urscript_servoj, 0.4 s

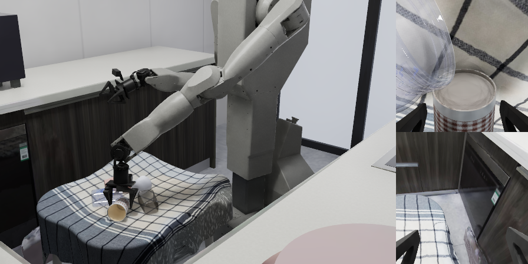R joints 10 -13 -6 114 -5 -34 5, 585 -319 347, 94 -1 -33, 3 -99 13, 90. L joints 53 -4 -70 -7 -53 -14 50, 718 94 36, 13 16 -98, -77 63 0, 75. Torso joints -389. Base. Camera 1323 1553 904, -52 -78 -34, -83 55 0
servoj([0.1777, -0.2218, -0.1043, 1.9907, -0.0798, -0.5907, 0.0789]) # right
rq_move(1) # right
servoj([0.9214, -0.0703, -1.2179, -0.1296, -0.9311, -0.2363, 0.8702]) # left
rq_move(41) # left
set_torso([-0.389])
set_base([0.000, 0.000, 0.0000])

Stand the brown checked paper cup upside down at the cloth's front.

rq_move(2) # right
servoj([0.9211, -0.0757, -1.2192, -0.1189, -0.9304, -0.2387, 0.8654]) # left
rq_move(40) # left
